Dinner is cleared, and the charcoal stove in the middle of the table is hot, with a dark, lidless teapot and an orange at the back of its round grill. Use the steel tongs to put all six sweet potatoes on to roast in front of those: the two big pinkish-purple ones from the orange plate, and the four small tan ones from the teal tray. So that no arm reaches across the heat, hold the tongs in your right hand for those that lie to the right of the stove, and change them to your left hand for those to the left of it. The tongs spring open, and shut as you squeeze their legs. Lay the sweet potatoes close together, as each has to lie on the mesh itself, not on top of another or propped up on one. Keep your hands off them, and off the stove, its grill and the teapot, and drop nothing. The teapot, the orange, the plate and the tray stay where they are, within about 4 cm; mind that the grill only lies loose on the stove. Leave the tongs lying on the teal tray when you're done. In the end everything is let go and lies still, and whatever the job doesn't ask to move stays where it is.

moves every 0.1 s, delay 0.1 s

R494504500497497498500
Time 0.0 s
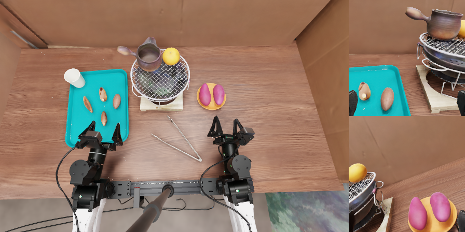C573 R554660303493499600594532507094 L438662300516507599599499484094

R488508500495494495500
R478513500490488491500
R470516500487484487500
R460517497485478483500
R455512494487475481500
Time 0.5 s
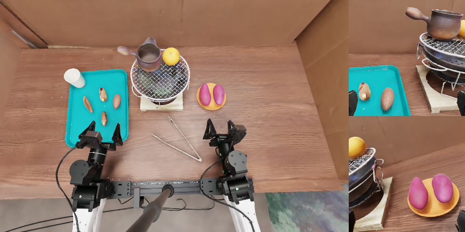C573 R546671303480519596596524515094 L438662300516507599599499484094

R453513490487472480500
R454514488487471480500
R456513485488470481500
R457512483489469482500
R461510482492471484500
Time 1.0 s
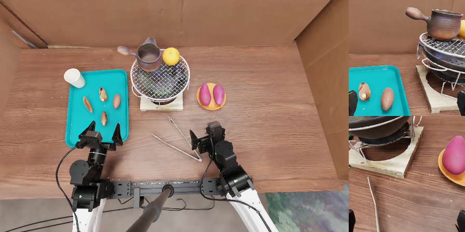C573 R528684297457551574588507547094 L438662300516507599599499484094

R464508482493472486500
R469505483494475488500
R472503485495477490500
R476500487497480493500
R479499489498483495500
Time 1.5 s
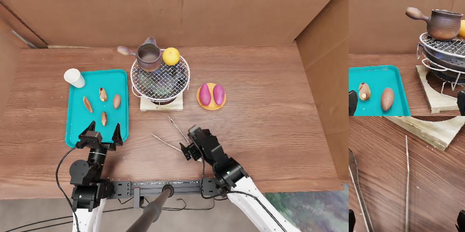C573 R517692288448569551570501571094 L438662300516507599599499484094

R483496492499487496500
R485494495499489498500
R488491500501493500500
R490489502502495501500
R491489502502496502500
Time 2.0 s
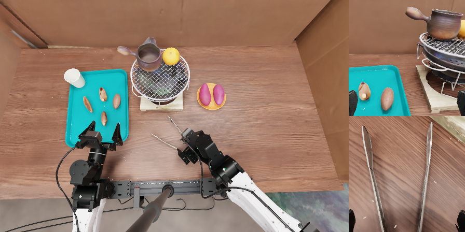C573 R514695285447573542562500578094 L438662300516507599599499484094

R492488503502497502500
R492488503502497502500
R492488503502497502500
R494491502
R497496501
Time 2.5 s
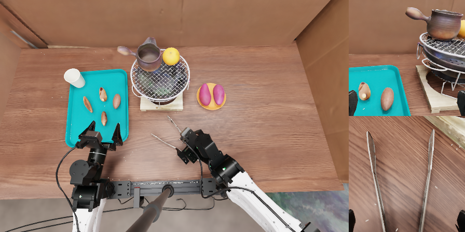C573 R512692286445572543561499579094 L438662300516507599599499484094

R498498500
hold
hold
hold
hold
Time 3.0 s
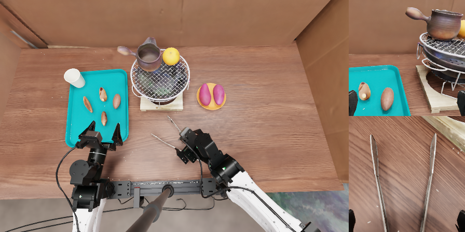C573 R511692286444572542560499580094 L438662300516507599599499484094

hold
R500511500
R498521500
R500533498
R505547492496500496500
R507545491495500496500
R507541491496500496500
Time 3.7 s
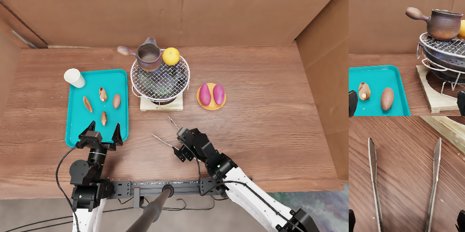C573 R508699288442569543558499581094 L438662300516507599599499484094

R507536492496500497500
R507533491497500497500
R508529490497500497500
R509526489496500497500
R509521490497501497500
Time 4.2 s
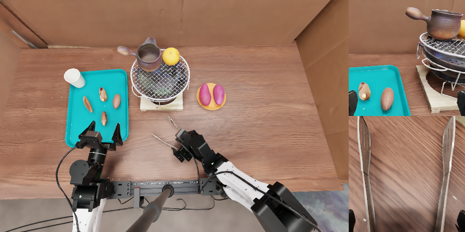C573 R507707288442570542558499582094 L438662300516507599599499484094

R509518491497501497500
R509515491497501497500
R510513491498501497500
R509510492
R509510492
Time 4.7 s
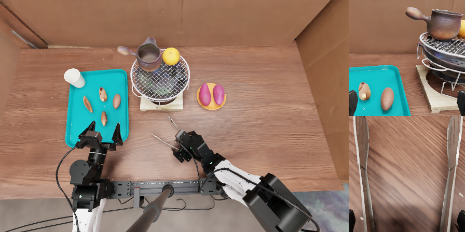C573 R507710287442571541557500582094 L438662300516507599599499484094

R509510492498501498500
R509510493498501498500
R507508495
R505504498
R503502499
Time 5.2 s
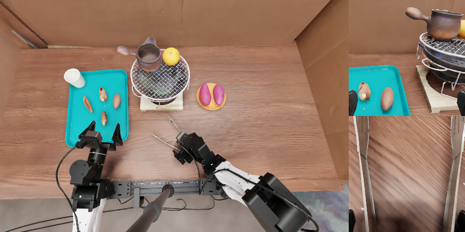C573 R509712285443572540557500582094 L438662300516507599599499484094

hold
hold
hold
hold
R500499501500500500460
R500499501500500500460
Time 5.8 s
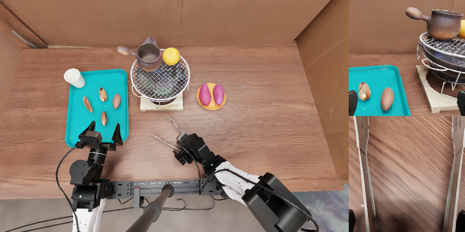C573 R509713285444573540558500582073 L438662300516507599599499484094

R500499501500500500479
hold
hold
hold
hold
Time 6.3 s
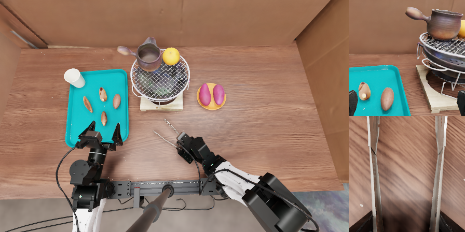C573 R509713285444573540558500582053 L438662300516507599599499484094

hold
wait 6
R499490500504500504500
R499480501508500507500
R499465500508500507500
R501459497503500504500
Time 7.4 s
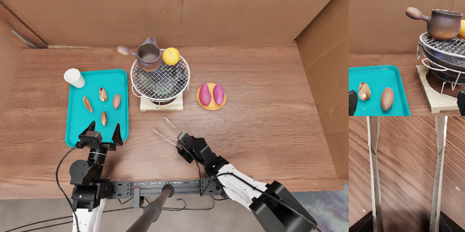C573 R510707285442569543558498581053 L438662300516507599599499484094

R502452501502504504500
R500442510504508506500
R515451508500519504500
R529461506495529501500
R539468510493536499500
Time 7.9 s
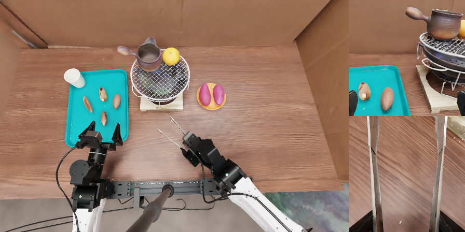C573 R516694282447572544565501576053 L438662300516507599599499484094

R543469515494540499500
R541470527496540499500
R540472536496538499500
R534477545496532498500
R528482548496526497500
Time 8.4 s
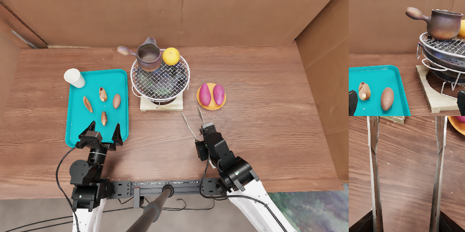C573 R536685289478582553594504534053 L438662300516507599599499484094

R520485550497519498500
R515484552499515499500
R511485547500512499500
R508486542501509499500
R506488534502507499500
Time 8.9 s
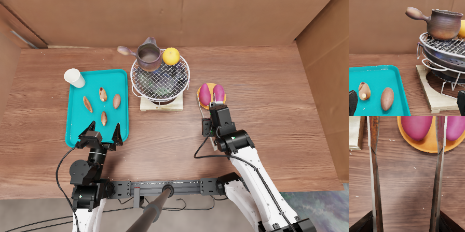C573 R543682306491587548599503514053 L438662300516507599599499484094

R506490528503506499500
R504492519503505500500
R502493513504503500500
R501493510504503500500
R501494509503503500500
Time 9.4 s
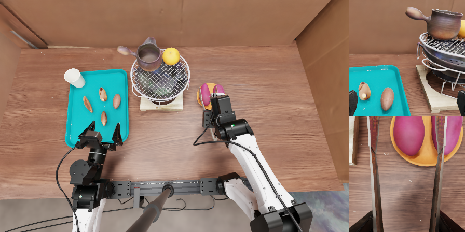C573 R544681311493587548599502511053 L438662300516507599599499484094

R501494508503503500500
R501494509503503500500
R501495507503502500500
R501497505
R501499502
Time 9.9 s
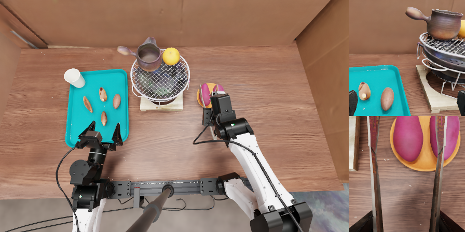C573 R545680313493586551600502510053 L438662300516507599599499484094

hold
hold
hold
R500509503499500500500
R500517505497499500500
R501528504495498499500
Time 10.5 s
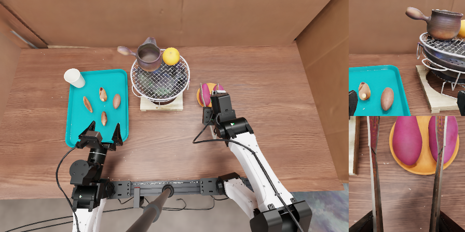C573 R545680315494585552600502509053 L438662300516507599599499484094

R501535502493497499500
R500538498492496499500
R500542493490496499500
R499537491491496500500
R499532491492496500500
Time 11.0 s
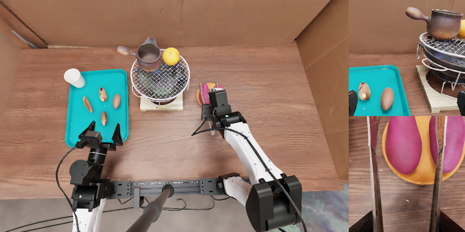C573 R546690320495587549600501508053 L438662300516507599599499484094

R499526489493496500500
R498522488494495500500
R498518487495496500500
R498516487495496500500
R498515486495496501500
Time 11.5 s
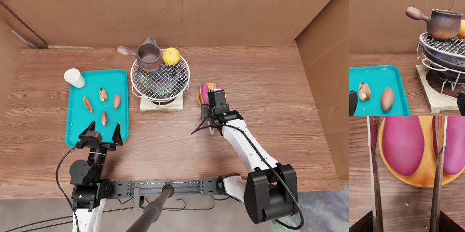C573 R546694321495588548600501508053 L438662300516507599599499484094

R498515486495497501500
R498515486495497500500
R498514487495497500500
R498510490496497500500
R498506493497497500500
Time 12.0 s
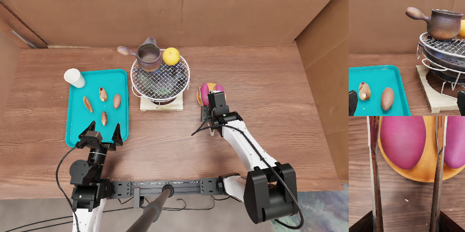C573 R546696319494589545599502510053 L438662300516507599599499484094

R499504496
R499502497
R500502498
R500501498
hold
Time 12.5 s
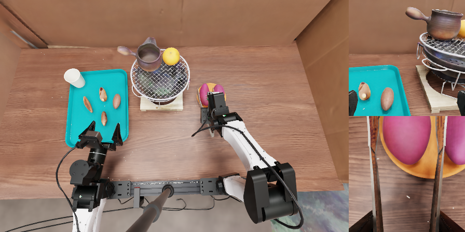C573 R545697318493590544599502512053 L438662300516507599599499484094

hold
hold
hold
R500500500500501500460
R500500500500501500460
R500500500500501500460
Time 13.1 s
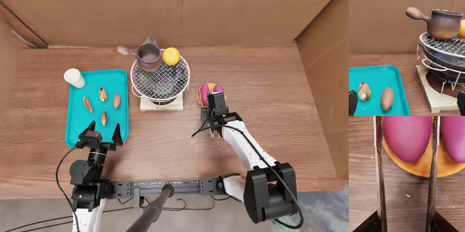C573 R545697318493590543599502512044 L438662300516507599599499484094

R500500500500501500460
R501500500500501500460
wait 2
R500488499504500501490
R500477498509500502490
R498456494513500502490
R495438494516500501490
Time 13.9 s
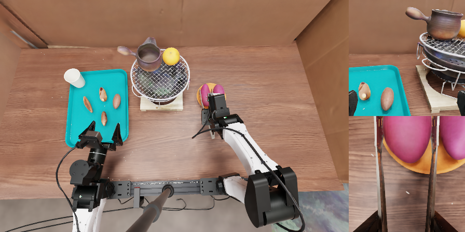C573 R546694315493589546599502512044 L438662300516507599599499484094

R487426485513499501490
R480419478510498500490
R476411478511498501490
R475408479512498502490
R473414482510499502490
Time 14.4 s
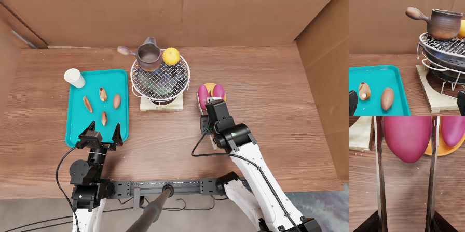C573 R538668300490588546598500520044 L438662300516507599599499484094

R470421486509499503490
R461433496508499503490
R455444504506498502490
R446457516504496502490
R440465524504495502490
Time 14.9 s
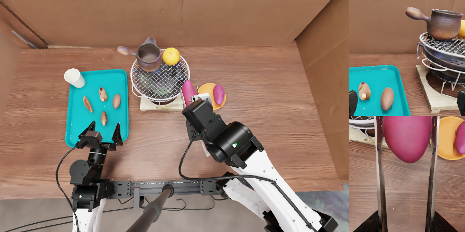C573 R519645295485588545595500530044 L438662300516507599599499484094

R438473529503494502490
R439479529502493502490
R446481527502493502490
R450481524502492502490
R457482519502492503490
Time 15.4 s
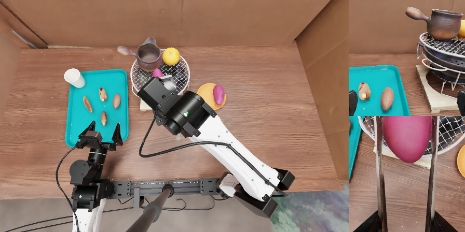C573 R496642305483589541593500538044 L438662300516507599599499484094

R461483517502492503490
R471485512502493502490
R476486509503494503490
R485487505503495503490
R491487503504496502490
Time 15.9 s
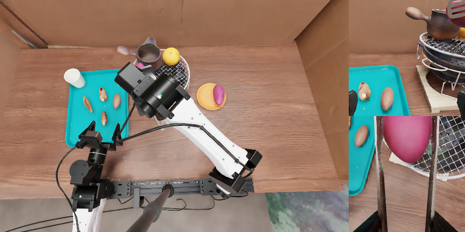C573 R483640311479590538590502544044 L438662300516507599599499484094

R495488501504497502490
R496489501503497502490
R496490502503498502490
R496490502503498502490
R497492502503498501490
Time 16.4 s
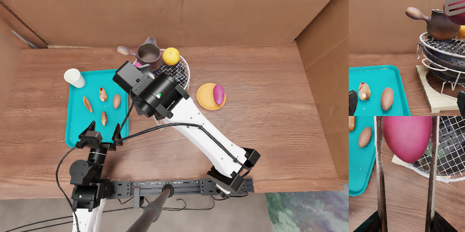C573 R482638311478589539589503545044 L438662300516507599599499484094

R498495501
R499497501
hold
hold
hold
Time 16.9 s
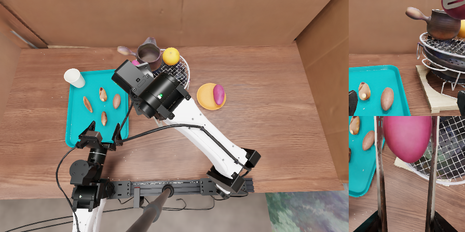C573 R482637312476589540588503547044 L438662300516507599599499484094

hold
hold
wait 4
R498508505
R496517509498501500490
R495527514496501499490
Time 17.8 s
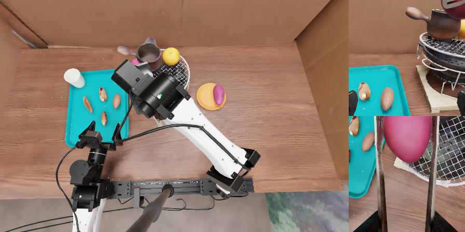C573 R480637313475588541588503547044 L438662300516507599599499484094

R496536515494500497490
R496539516493500497490
R498537515493500497490
R499530512494500498490
R499526509495500499490
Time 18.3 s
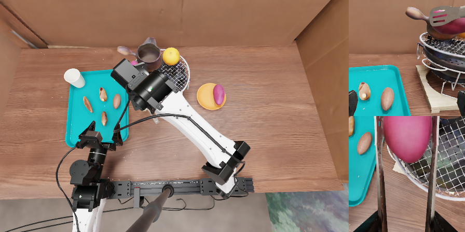C573 R477648319478590538589502546044 L438662300516507599599499484094

R500521507495500500490
R501518505495500500490
R502515503496500500490
R503512502496500500490
R503511500496500499490
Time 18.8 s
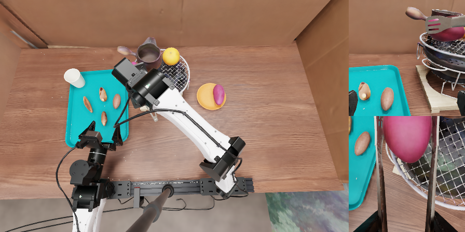C573 R476651321478590537588502547044 L438662300516507599599499484094

R503510500496501500490
R503510500497501500490
R504508500497501500490
R503507500
R502503500
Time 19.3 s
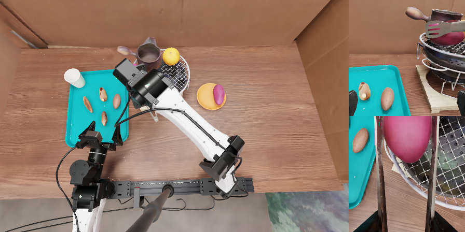C573 R477653321479591535589503546044 L438662300516507599599499484094

R501502500
hold
hold
hold
R500500499500500500514
hold
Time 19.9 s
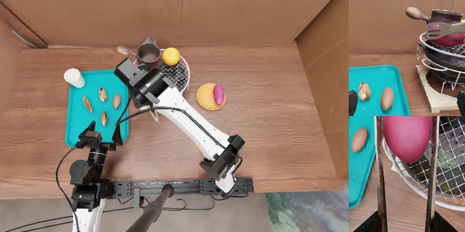C573 R477654321479592534589503546044 L438662300516507599599499484094

hold
R501498501501500500491
R501498501501500500490
R501498501501500500494
R501498500
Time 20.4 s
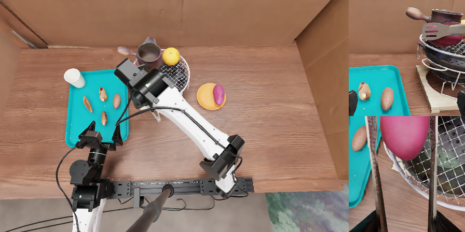C573 R477654320479592533589504546048 L438662300516507599599499484094

R501498500
R501497500
R501497500
R501496500
R502489499502500501500
R503482497503500503500
R503475495505500504500
R504470494506500505500
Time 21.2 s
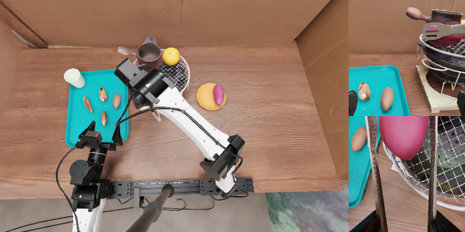C573 R478653320478591535589504546048 L438662300516507599599499484094

R506466488510500505500
R508467482512500504500
R523469479511503503500
R535472477508505502500
R553478481504509501500
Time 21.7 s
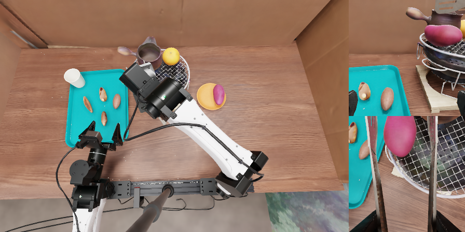C573 R485640315474584547589503545048 L438662300516507599599499484094

R564482484501511500500
R571494489498513499500
R570503492498513499500
R564519495497510499500
R560530497496508499500
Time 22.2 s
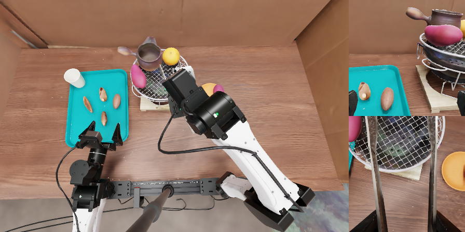C573 R516636310483584552596502528048 L438662300516507599599499484094

R554543501495506500500
R550552502495504500500
R547557503495503500500
R546558502494502500500
R541553502495501501500
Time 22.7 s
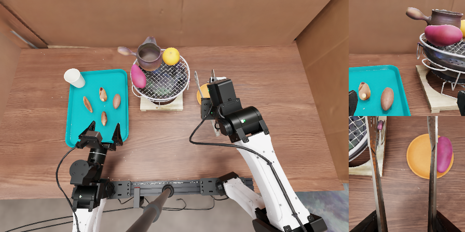C573 R542657313492585553599502511048 L438662300516507599599499484094

R537549502495500501500
R530542502496499501500
R525538502496498502500
R519532501496498502500
R516530501496498502500
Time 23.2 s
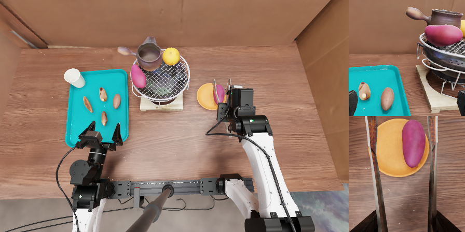C573 R558672314498586552600500504048 L438662300516507599599499484094

R509526501496497502500
R506522501496497503500
R500515500496497503500
R496511500497497503500
R494509500497497503500
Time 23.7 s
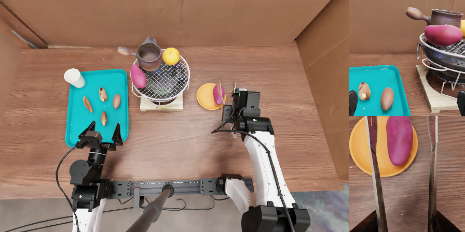C573 R564678315499586551600500503048 L438662300516507599599499484094

R494508500497497503500
R494507501498498503500
R495507500498498503500
R496506500498498503500
R497504500
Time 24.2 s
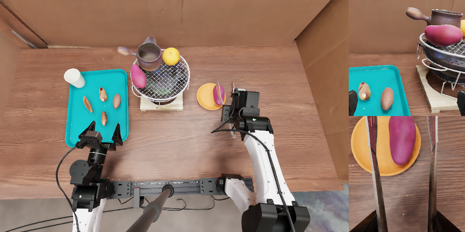C573 R563680315496587549600502504048 L438662300516507599599499484094

R498502500
hold
hold
hold
hold
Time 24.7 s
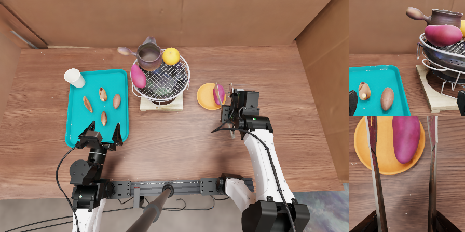C573 R563680315494587549600503505048 L438662300516507599599499484094

R498505501498504499509
R495509501497508499509
R496516502496509499500
R497519504497509499500
R500524504497507498500
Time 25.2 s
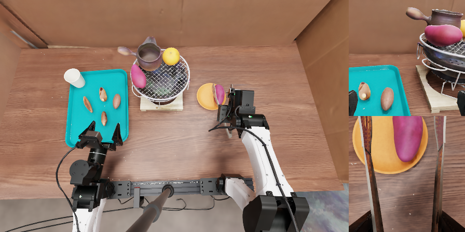C573 R561684316496589546600504501056 L438662300516507599599499484094

R501527504496505498500
R502527504496504498500
R502527504497503499500
R501521502498502499500
R501516500498502499500
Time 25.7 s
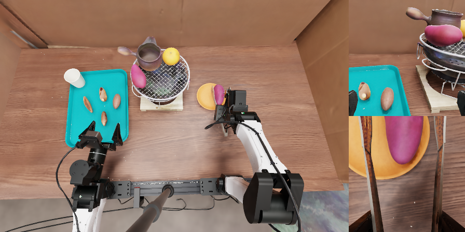C573 R561695318497590543600504498056 L438662300516507599599499484094

R500509500
R500505500
R501502500
R501502499
hold
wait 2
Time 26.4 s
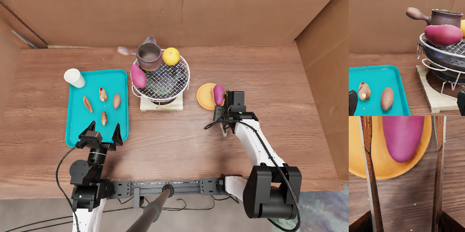C573 R561697318498591542600504497056 L438662300516507599599499484094

hold
hold
hold
hold
hold
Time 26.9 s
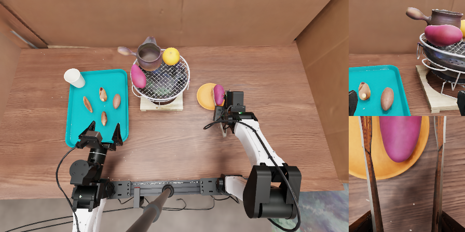C573 R562697318499591542600503496056 L438662300516507599599499484094

R499500500500500500460
R499500500500500500460
R499500500500500500461
R500500501500500500461
R500500501500500500461
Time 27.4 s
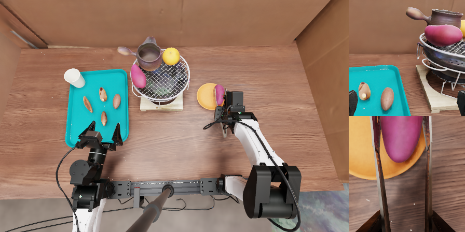C573 R561698318499591542600503496041 L438662300516507599599499484094

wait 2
R500489499504500500490
R500478498507500500490
R497460497511499499490
R493444498513499499490
R478434500510499499490
R464427506508500500490
